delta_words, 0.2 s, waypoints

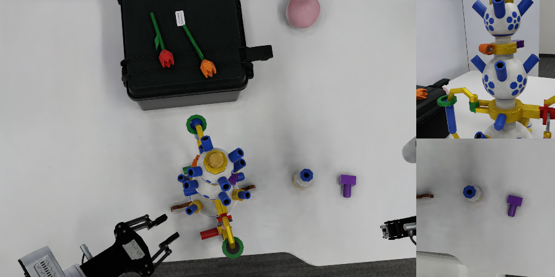R 285 792 78, -14 99 0, 97 14 18, 23. L -69 816 77, 79 27 55, 56 2 -83, 29. Camera 977, 0 96 27, 100 0 0

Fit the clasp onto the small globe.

R left 13 down 41 away 24 tipnear 1 cw 6 tipright 4 open 1 L open 1
